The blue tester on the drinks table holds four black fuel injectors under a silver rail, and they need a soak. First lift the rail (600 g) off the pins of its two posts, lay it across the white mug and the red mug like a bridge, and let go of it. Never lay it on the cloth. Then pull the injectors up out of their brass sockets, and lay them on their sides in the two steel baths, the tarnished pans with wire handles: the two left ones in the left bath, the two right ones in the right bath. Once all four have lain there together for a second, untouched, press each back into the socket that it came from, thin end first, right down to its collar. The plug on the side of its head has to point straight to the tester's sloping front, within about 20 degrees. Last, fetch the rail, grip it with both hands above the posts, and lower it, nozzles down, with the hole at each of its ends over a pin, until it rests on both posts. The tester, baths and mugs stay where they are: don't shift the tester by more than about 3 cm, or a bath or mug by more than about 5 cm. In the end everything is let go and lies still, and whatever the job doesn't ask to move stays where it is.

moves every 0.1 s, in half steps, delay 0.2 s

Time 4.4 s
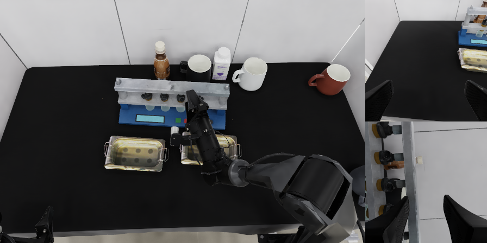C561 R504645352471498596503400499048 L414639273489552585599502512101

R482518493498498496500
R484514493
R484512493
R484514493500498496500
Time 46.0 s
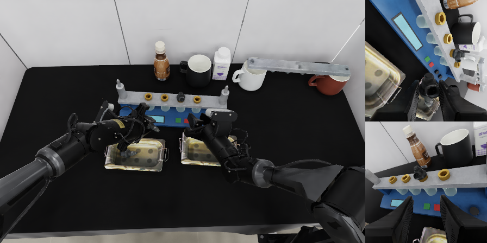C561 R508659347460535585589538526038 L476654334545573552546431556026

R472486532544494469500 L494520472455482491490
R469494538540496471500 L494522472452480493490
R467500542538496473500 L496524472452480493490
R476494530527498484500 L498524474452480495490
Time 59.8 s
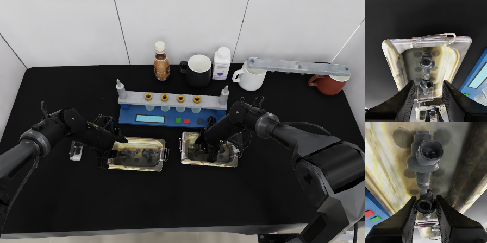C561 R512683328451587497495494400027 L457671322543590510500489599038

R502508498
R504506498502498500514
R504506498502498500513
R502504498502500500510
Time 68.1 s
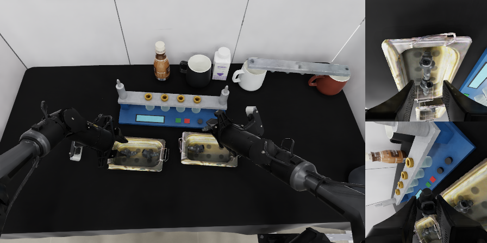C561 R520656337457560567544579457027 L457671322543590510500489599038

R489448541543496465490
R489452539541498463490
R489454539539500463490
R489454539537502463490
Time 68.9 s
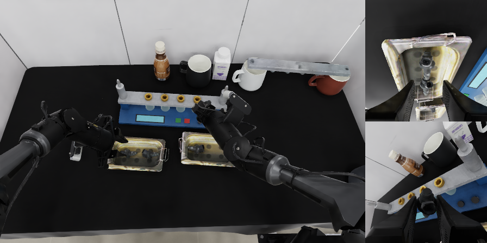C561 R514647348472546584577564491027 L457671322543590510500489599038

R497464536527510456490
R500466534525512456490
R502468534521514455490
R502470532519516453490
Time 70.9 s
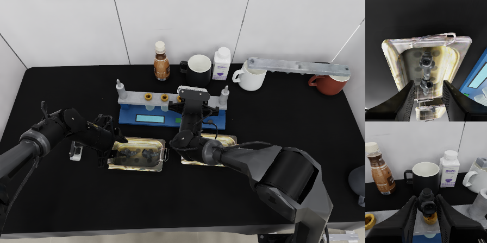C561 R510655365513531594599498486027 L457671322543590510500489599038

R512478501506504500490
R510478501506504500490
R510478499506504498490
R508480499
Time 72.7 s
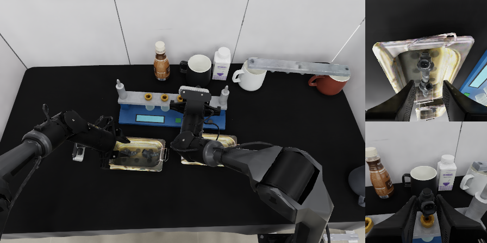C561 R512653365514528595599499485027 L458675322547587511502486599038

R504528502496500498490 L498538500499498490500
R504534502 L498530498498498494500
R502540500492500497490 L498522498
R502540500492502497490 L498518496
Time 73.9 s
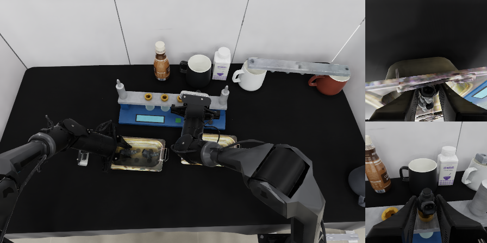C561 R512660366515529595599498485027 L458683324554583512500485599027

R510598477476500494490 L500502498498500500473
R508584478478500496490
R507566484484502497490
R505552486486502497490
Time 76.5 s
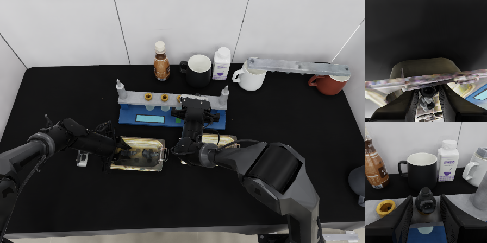C561 R513664366515529594599497485038 L457683322552585510499489599027

R500492468 L505430512539510509490
R498484444 L507440517550516506490
R497476430 L509446521554518506490
R496474438497494518500 L508446525556520506490
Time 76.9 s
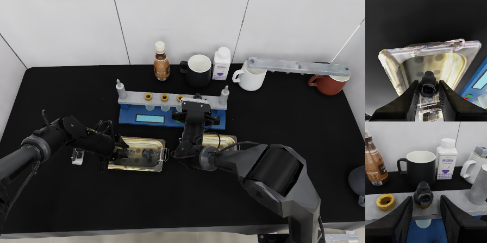C561 R513664362515530594599496485038 L457675321546588515504481598027

R495474452494488532500 L510442527556518506490
R494480468489486543500 L512440529556518508490
R490486475487484547500 L514440531555518510490
R485488479486484549500 L514440533555518512490
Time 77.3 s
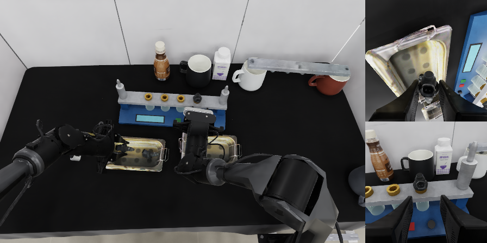C561 R514660352510532594599505488038 L457670323545584531517458589027

R487488481484486549500 L514438535555518512490
R489490483484488549500 L513438537555516514490
R491490483483488547500 L513436537555516516490
R491490483481490547500 L513436539555514518490
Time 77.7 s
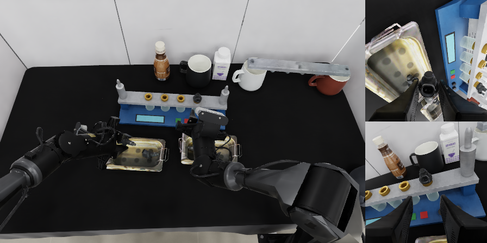C561 R512659348495540592595531492038 L459664326543578546530440574027

R491488481481490547500 L513436541553514518490
R491490481479492545500 L515436543553512520490
R491490481477494544500 L515436543553512522490
R491492481475494542500 L515436545550510524490
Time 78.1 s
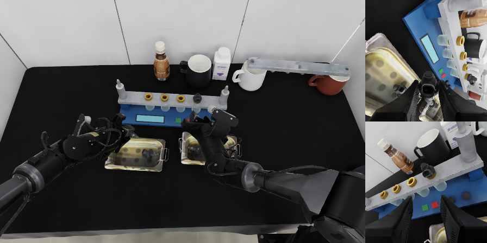C561 R511657345480546587584554490038 L462659332541569559544428553027

R493492479475494542500 L515438547550510528490
R493494479473496542500 L515438549550510530490
R493494479471498540500 L516436551550508532490
R495494480469498538500 L516436553550506534490
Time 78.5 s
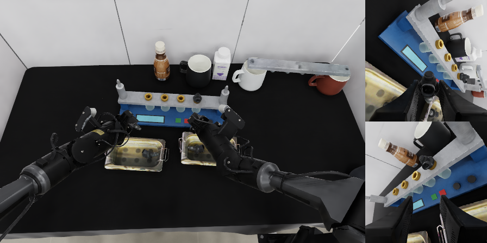C561 R511656342468550580568571482038 L464654337537561570558426533027

R495494480467500536500 L514438555548502533490
R497498480464500533500 L512440553544500535490
R495498480464502533500 L512442553543498537490
R495496482462504533500 L510444551541496537490
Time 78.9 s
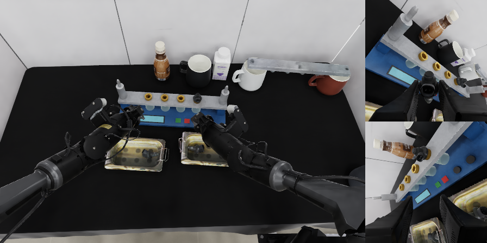C561 R511656338458556572551580468038 L467649344532551580573433513027

R493492483462506533500 L509448549539494539490
R493492485460506529500 L507450549537494541490
R493494485458508527500 L507452547535492541490
R497498486456508521500 L505454544533488540490
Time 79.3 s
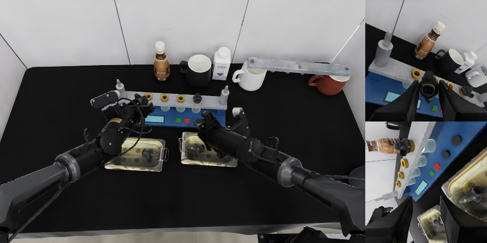C561 R511658335451562561535578448038 L470646352523542588587451501027

R499502486457508517500 L503456542531488540490
R499506488455508515500 L501460540529486542490
R501514488453508513500 L499462538527484542490
R501520488451510509500 L497472538525484538490
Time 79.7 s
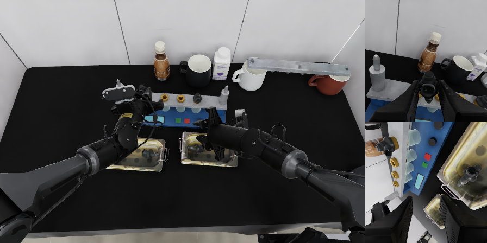C561 R510658333446568549521567429038 L472645359512534593596474497027

R501520486451510507500 L497480538522482532490
R501522488450512502500 L496494528517486519490
R503524488450512500500 L495502518513490511490
R505526488450512498500 L495508510510494503490
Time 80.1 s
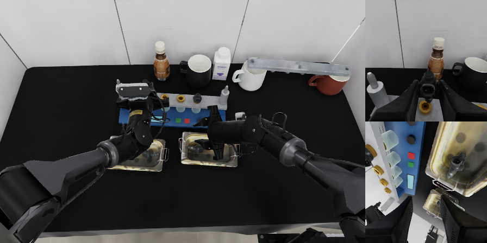C561 R510660331444576534512548413038 L473647365500527596600496501027

R507526488452512497500 L497506508510496499490
R507518492464506495500 L496494504510496499490
R507520492464508493500 L494482504510496499490
R507522492461510491500 L492472501510496499490
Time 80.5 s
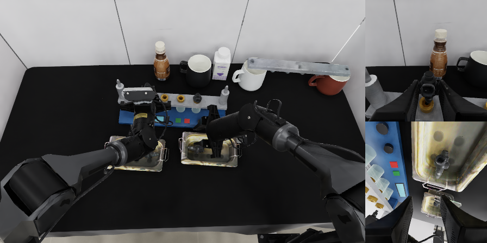C561 R510664330446582519505525403038 L473653366498526596600499503027

R507526492463508491500 L492466501510496499490
R509524493471506492500 L492468501510496499490
R508522495476502492500 L492468501510496499490
R506520494480502493500 L494470502508496499490
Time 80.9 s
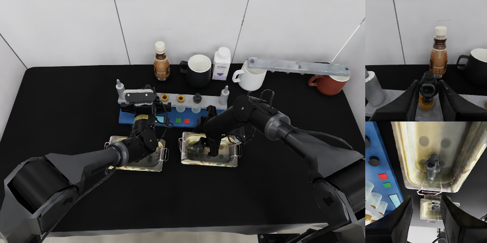C561 R510668329450586506500507400038 L473654367497526597600500503027

R506518496482502493500 L496476502506498498490
R508518495482502493500 L498482500
R506512494486502495500 L500490500
R506506494490500497500 L502496500
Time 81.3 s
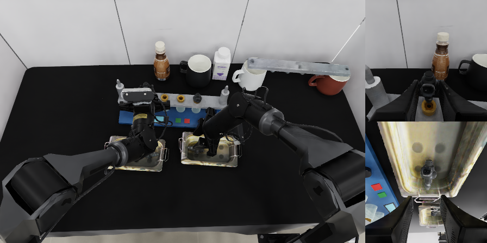C561 R510672329453588499498498400038 L472651367496523597600499504027

R506502496492498497500
R506502498494498498500
R506502498494498498500
R506500496
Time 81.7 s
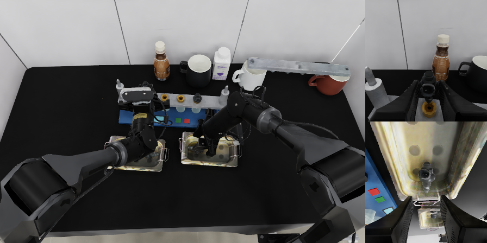C561 R510673329454589497497495400038 L472651367496522597600499505027

R506500496
R504500498
hold
hold
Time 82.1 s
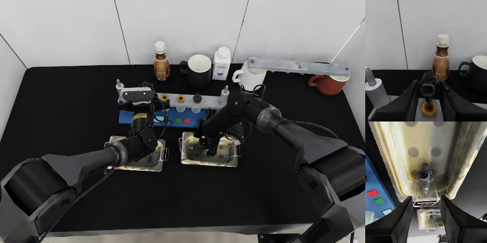C561 R511673328454589495498493400038 L472651367496522597600499505027

hold
hold
R500514500498500504500 L500508500
R502530498497500508500 L500516500498500502490
R500542498495500512500 L500520500
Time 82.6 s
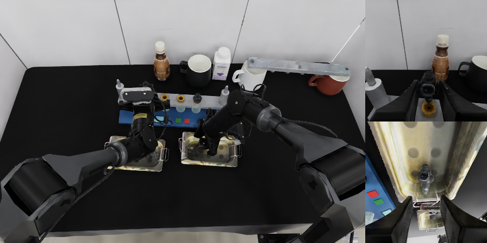C561 R511673328455589494498493400038 L472650367496522598600499504027

R498550496495500514500 L500524500
R496546498497502514500 L500522498
R496540498497502512500 L498518498496498502490
R496530500499502508500 L498524498
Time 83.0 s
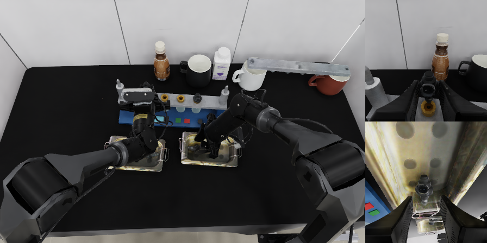C561 R512679327450586491499489401038 L472652367496522598600500504027

R496522500500500506500 L498530498494500502490
R498514500 L496536496492500501490
R500510500 L496540494490500501490
R500508498 L496546494490500501490
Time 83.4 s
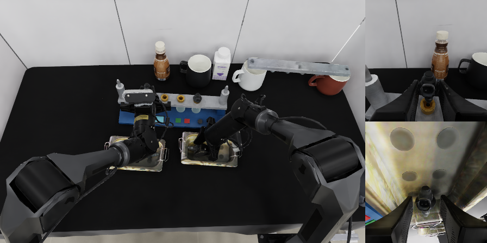C561 R511684327447584490499487401038 L473653367496522597600500504027

R500506498 L496552494488500501490
R500504498 L497564492486500501490
R500504500 L497574490486500503490
R498504500500502502461 L495598484480502505490
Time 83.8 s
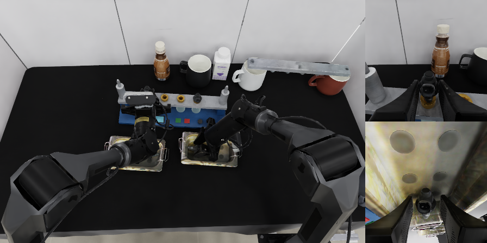C561 R511684327446584490499487401038 L472656367496524597600501504027

R498504500500502502461 L493616479475502506490
R500502500500502502473 L494620473473502506490
R500502500500500500473 L492622471472502506490
R500502498500500500473 L492610471472502506490
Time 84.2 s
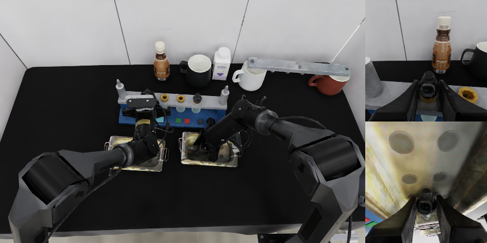C561 R511684327445583490499487401027 L472661367495525597600501505027

L490604471472502506490
L494582477475502506490
L495564484480502505490
L495554486484502505490
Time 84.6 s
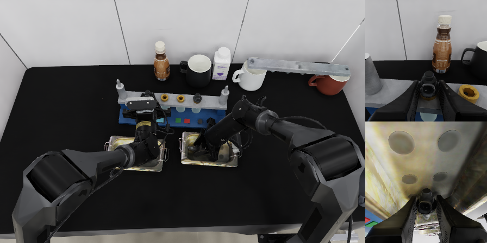C561 R511684327445583490499487401027 L472662367495523597600500505027

L495548488486502503490
L495546488486502503490
L497540490488502501490
L497536490488502501490
L497530492490502501490
L497524492492502501490
L498520494494502502490
L498514496
L498514496494500500490
L498514496
L498514494
L498514496
L498514496
L498514496
L498512496
L498512496
L498512496
L500510496
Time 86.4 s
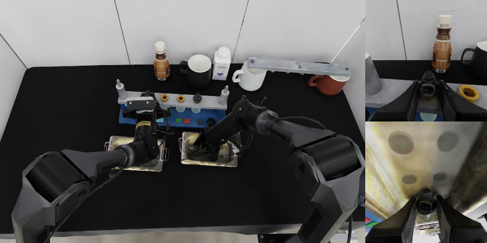C561 R511685327445583490498487401027 L472662367495523597600500505027

L500510496
L500510496
L500510496
L500502498500500500514
L502494500500500500512
R504490500500500496490 L500494500500500500510
R508478501 L502492502
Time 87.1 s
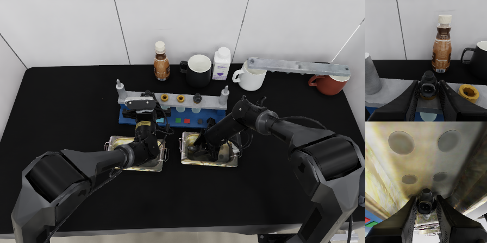C561 R511685327445583490498487401027 L472663367495524597600500505033

R510456503499498488490 L499486488
R510434505501496482490 L498482472
R503426508517490489490 L496476448
R498432506532486500490 L495468433
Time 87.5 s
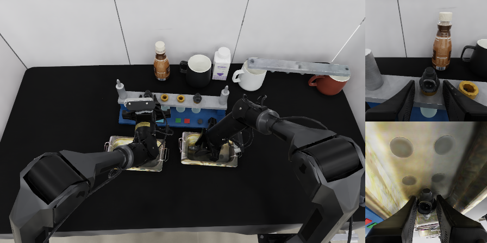C561 R513683327449585489497486401027 L472663365496526596600499505038

R493442508544480507490 L492460443503500486500
R493450512549478510490 L493454457498504470500
R489450515551478510490 L494458473493504457500
R487448517553480510490 L497466480489506453500
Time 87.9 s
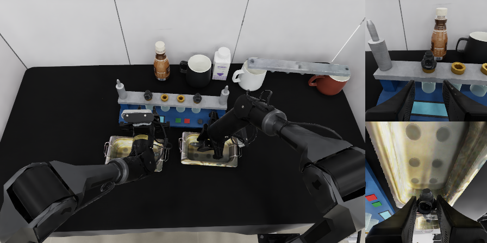C561 R514675328451587498505500400027 L472662354498530595600498502038

R485446517554480506490 L499470484487506453500
R485446519554480506490 L499470486487504455500
R484446521552478504490 L499470486487502455500
R484446523554478502490 L499470486485502457500
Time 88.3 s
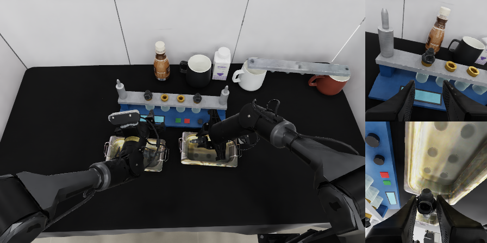C561 R513670329447584515516527405027 L472660348510539592596472502038

R482444523554480498490 L499470486483502457500
R482444525554480498490 L499472486483500457500
R482444527554482496490 L499474486481498459500
R482444527555482494490 L499476486481498461500
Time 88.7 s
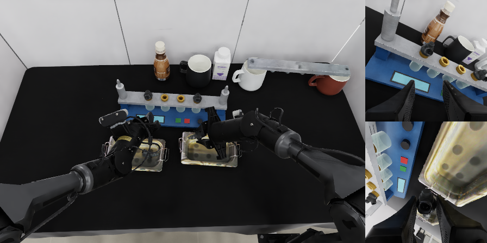C561 R511665332445578530527551418027 L472658344521547586586449506038

R482444527553482492490 L499476486479498462500
R482442529553482490490 L497476486477496462500
R482442531553484488490 L497478486474494464500
R482444531553484486490 L497480486472494466500
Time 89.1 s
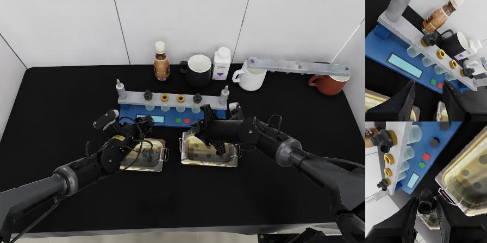C561 R509660336445571544538568437027 L472657339532554578572432518038

R482444531553486484490 L497480488472492468500
R482444531553486484490 L499480490470490468500
R482444533553488482490 L498478494470488470500
R481444535554488478490 L498478496468486472500
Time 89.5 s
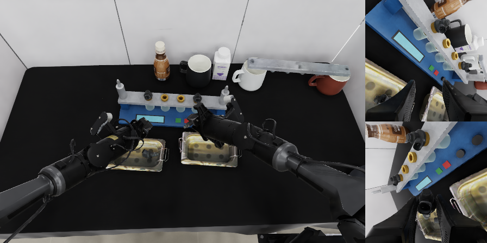C561 R506655340447563557549577460027 L473658333542562566558426534038

R481448535552490474490 L496480496466486477500
R481454537548490471490 L496484496465486479500
R481458537546494469490 L496486498465486481500
R479456539544496469490 L496488500465486483500
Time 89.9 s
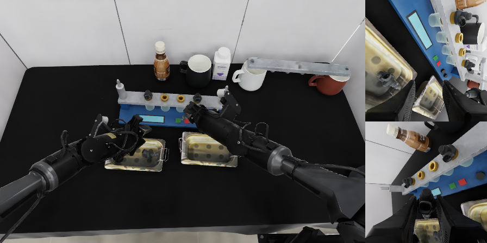C561 R504650344450554568562577485027 L473659329547570553543429555038

R479454541544498467490 L496494502465486487500
R481454541544498467490 L496502502463484489500
R483458539543500465490 L496506504460484493500
R483460537541502465490 L496508504460484495500
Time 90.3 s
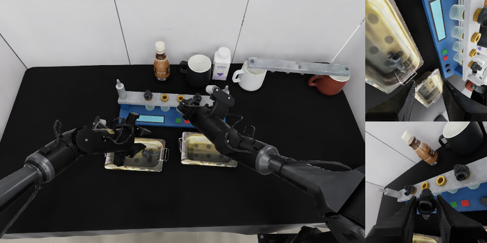C561 R502647350458547578576565502027 L473659325551577539531441575038

R483460537539504463490 L494510506460484499500
R485462537537506463490 L493512508460484501500
R487464535535508462490 L493514510460482503500
R488468533533508460490 L493516510460482505500
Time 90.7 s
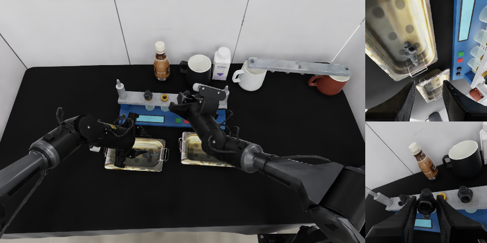C561 R500646355468539586589545513027 L474662322551583521524463590038

R490470533531510460490 L493518510459482507500
R490470531529510460490 L491520509459484509500
R492478533527512464490 L491532511461484513500
R492486533522512468490 L491542511463486515500
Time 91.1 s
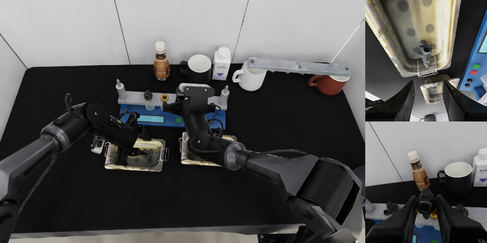C561 R499645360480532593597519514027 L474665320548587503516488598038

R492484526515510481490 L491532515477490512500
R493492518511506491490 L493516518491494507500
R491498511508502499490 L492502522
R491500509508500501490 L494498522506496502500
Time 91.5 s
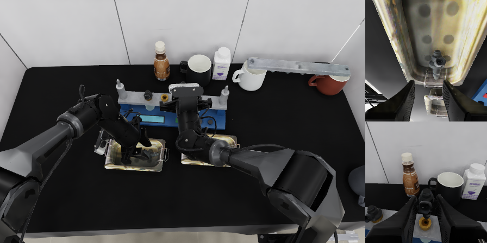C561 R500647365491527596600500509027 L474671319543589486511511599038

R489498509508498503490 L494498522506496500500
R489496507508498505490 L492498522506496500500
R492496505508500505490 L495498520506498500500
R494496506508500503490 L497500516
